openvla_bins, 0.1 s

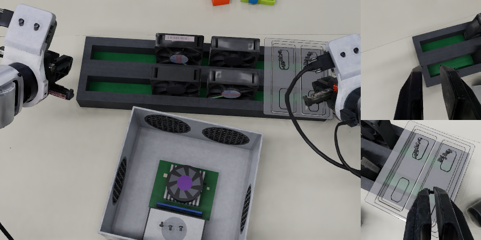R 219 -57 694, -24 -33 91, 94 -33 13, 6. L -172 -89 637, 26 -40 88, 94 32 -13, 17. Camera 721, 0 -34 -94

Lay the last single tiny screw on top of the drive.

128 132 124 129 123 115 0 128 128 128 128 128 128 55
